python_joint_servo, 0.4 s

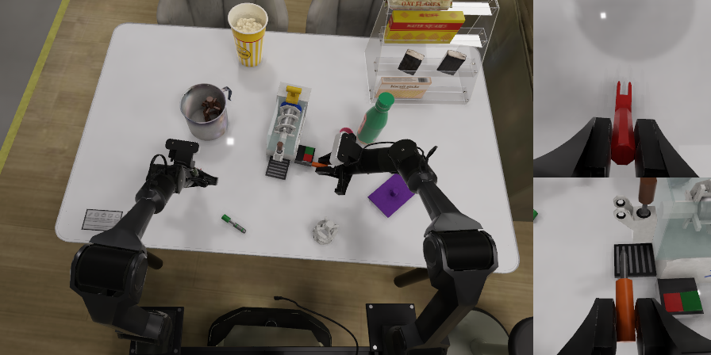R joints 5 112 -78 59 54 -102, 402 -91 128, 16 75 -65, 98 -21 0, 11. L joints -8 103 -60 1 28 -3, 381 251 73, 43 -4 -90, -13 -99 -2, 13. Camera 13 40 978, 38 1 -92, 6 -100 1
right.servo_j([0.086, 1.962, -1.360, 1.037, 0.934, -1.783])
right.gripper.move(0.011)
left.servo_j([-0.147, 1.801, -1.041, 0.016, 0.497, -0.046])
left.gripper.move(0.013)

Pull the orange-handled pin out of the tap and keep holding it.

right.gripper.move(0.000)
left.servo_j([-0.145, 1.820, -1.025, -0.006, 0.511, -0.043])
left.gripper.move(0.000)
